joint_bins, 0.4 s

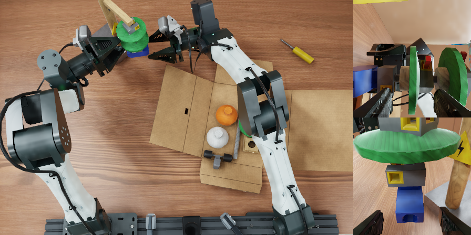R joints 21 153 125 -11 -75 -37, 497 111 116, -15 98 -13, 99 15 0, 54. L joints 12 122 58 69 71 -96, 474 191 176, 52 -85 1, 0 1 100, 34. Camera 20 2 890, 32 4 -95, -1 -100 -5

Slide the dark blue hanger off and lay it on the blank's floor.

132 128 127 137 133 136 142 124 128 128 129 128 128 88
